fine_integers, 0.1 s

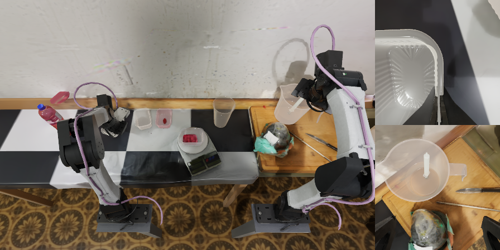R 356 -412 293, 42 -37 -83, -65 -76 1, 89. L 387 397 33, 30 4 -95, -34 -93 -14, 1. Camera -120 44 883, 53 2 -85, 0 -100 -2
35555,-41169,29290,26472,-9749,7962,8934,38714,39695,3273,-29658,5592,-4372,103

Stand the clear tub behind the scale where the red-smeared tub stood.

35539,-41168,29281,26468,-9738,7972,8960,38623,39652,3274,-29653,5591,-4382,3248
